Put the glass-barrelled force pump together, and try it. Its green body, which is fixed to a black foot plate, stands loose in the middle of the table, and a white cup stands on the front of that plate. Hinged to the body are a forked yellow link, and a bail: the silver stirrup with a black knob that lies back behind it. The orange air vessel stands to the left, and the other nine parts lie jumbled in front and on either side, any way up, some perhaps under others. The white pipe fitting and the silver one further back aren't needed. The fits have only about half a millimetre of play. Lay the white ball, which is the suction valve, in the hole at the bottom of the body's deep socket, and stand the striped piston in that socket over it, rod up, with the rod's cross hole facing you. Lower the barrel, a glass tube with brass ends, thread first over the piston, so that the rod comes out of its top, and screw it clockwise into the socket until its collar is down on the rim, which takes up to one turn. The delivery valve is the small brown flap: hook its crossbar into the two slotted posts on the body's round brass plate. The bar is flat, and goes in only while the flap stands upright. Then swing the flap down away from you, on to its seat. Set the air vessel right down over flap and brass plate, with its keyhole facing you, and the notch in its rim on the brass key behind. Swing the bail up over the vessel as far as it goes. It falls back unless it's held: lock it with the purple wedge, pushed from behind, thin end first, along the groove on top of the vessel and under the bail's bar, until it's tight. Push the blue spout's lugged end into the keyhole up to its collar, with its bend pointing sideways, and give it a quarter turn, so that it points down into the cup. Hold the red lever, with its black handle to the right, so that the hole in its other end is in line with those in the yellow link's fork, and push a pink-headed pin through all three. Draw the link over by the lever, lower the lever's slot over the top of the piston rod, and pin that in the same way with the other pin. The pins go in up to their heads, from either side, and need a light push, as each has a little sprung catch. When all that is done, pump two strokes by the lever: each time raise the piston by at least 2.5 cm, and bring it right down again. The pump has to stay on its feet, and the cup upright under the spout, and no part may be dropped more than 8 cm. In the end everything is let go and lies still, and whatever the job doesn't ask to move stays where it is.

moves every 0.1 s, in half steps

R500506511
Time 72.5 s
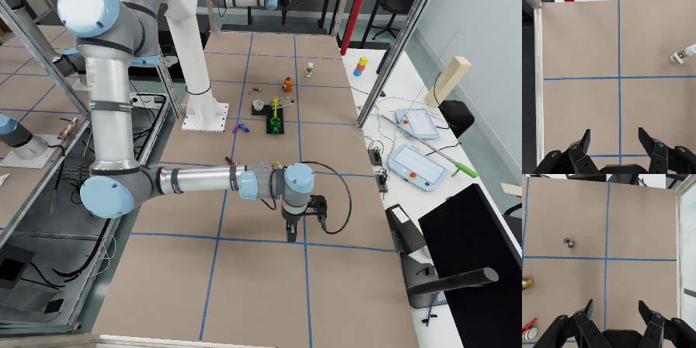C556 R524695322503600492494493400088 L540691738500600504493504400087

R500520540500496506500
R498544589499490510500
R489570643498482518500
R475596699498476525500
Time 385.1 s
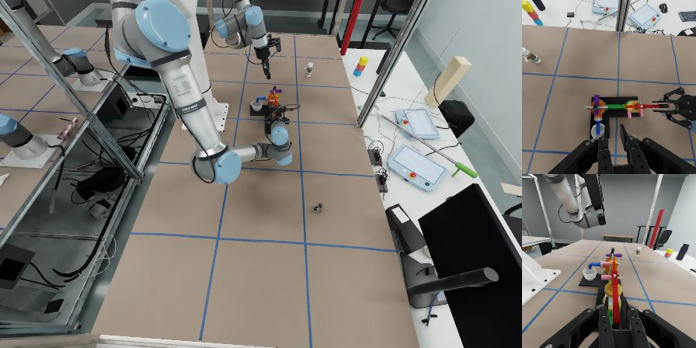C556 R519716496502544590600495500030 L508681538526596501502500400026

hold
hold
hold
hold
hold
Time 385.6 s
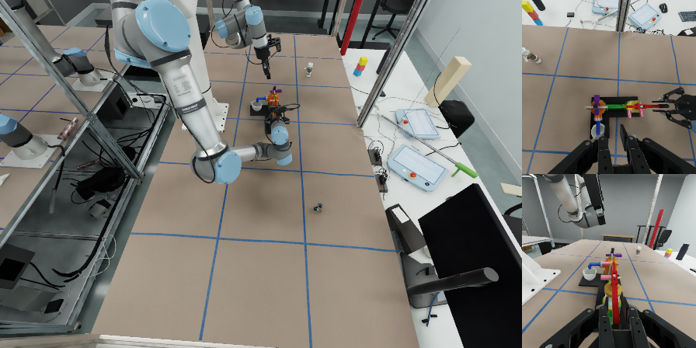C556 R519715496502544590600495500030 L508681538526596501502500400026

R500494487
R500490477
R499486466
R500484464
R501478462
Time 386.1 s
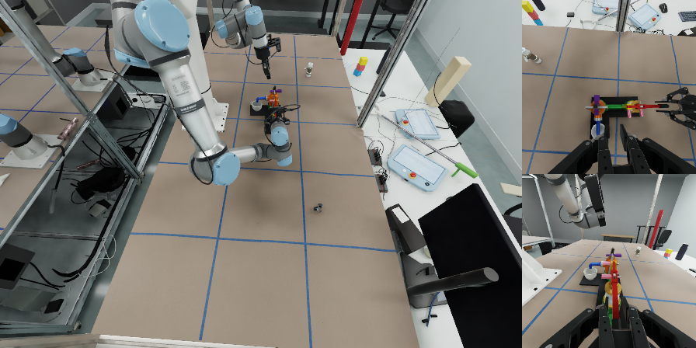C556 R519714494502544590600495500030 L508681538526596501502500400026

R500472464
R500468464
R500466464
R500464464
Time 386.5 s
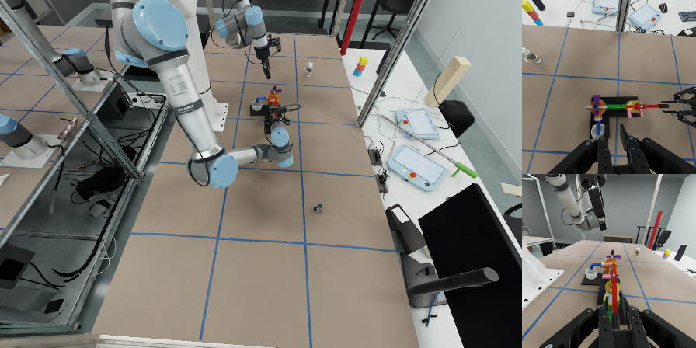C556 R519711489502544590600495500030 L508681538526596501502500400026

R502472471
R501468479
R503464486
R501458492
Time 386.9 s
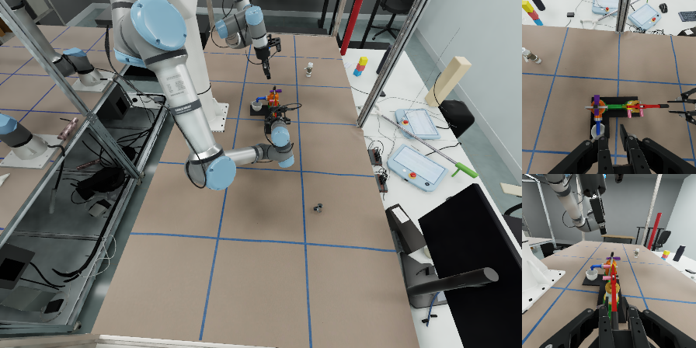C556 R519707487502544590600495500030 L508681538526596501502500400026

R502454494
R501452496
R501456496
R501468496
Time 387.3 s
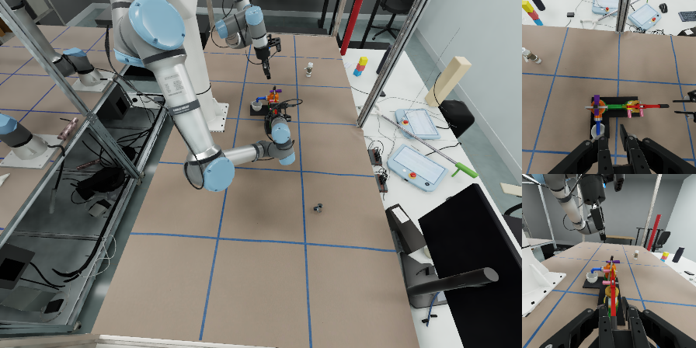C556 R519702486502544590600495500030 L508681538526596501502500400026

R501480496
R501488498
R501494498
hold
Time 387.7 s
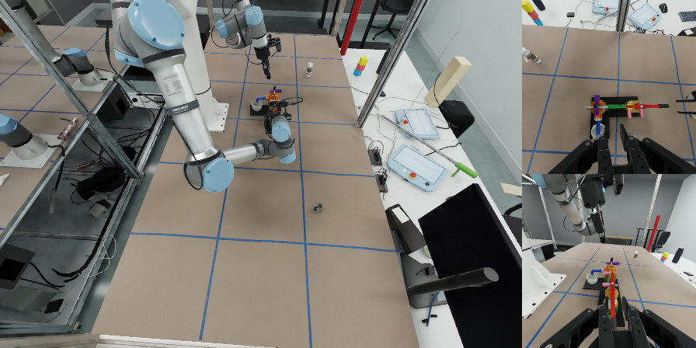C556 R519699486502544590600495500030 L508681538526596501502500400026

hold
hold
hold
hold
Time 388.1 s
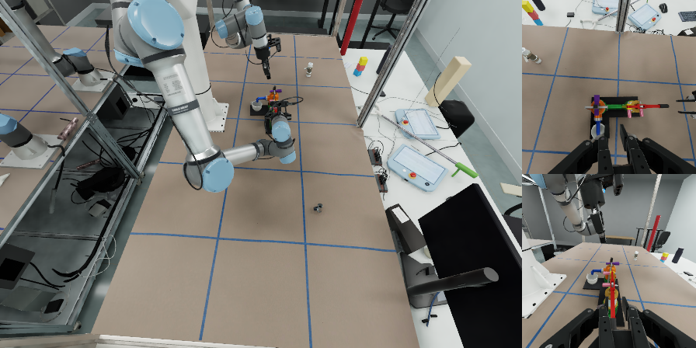C556 R519699486502544590600495500030 L508681538526596501502500400026

hold
hold
hold
hold
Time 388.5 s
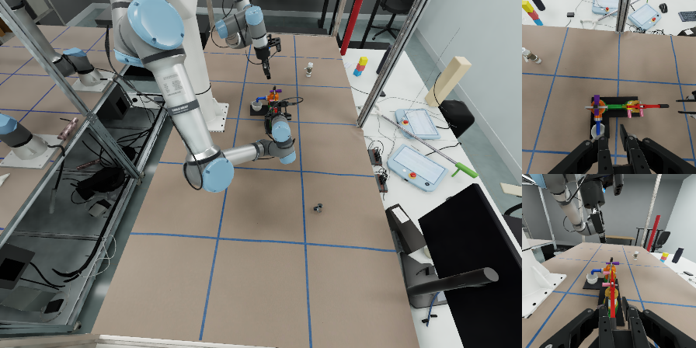C556 R519699486502544590600495500030 L508681538526596501502500400026

hold
hold
hold
hold
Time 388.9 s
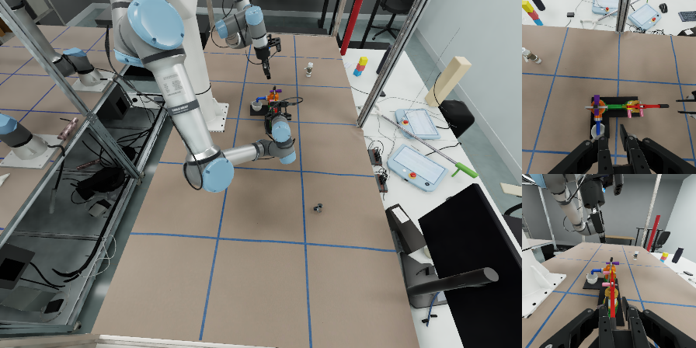C556 R519699486502544590600495500030 L508681538526596501502500400026

done
